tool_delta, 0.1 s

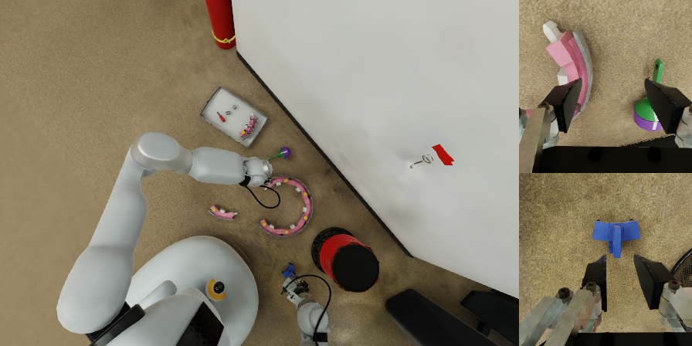R 155 1146 -405, -7 100 6, 65 0 76, 30. L 43 1178 79, 21 98 7, -28 -1 96, 66. Camera 1267, 0 100 6, 100 0 0

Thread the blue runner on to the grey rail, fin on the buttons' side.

R500500500500500500501 L490477502502502503501
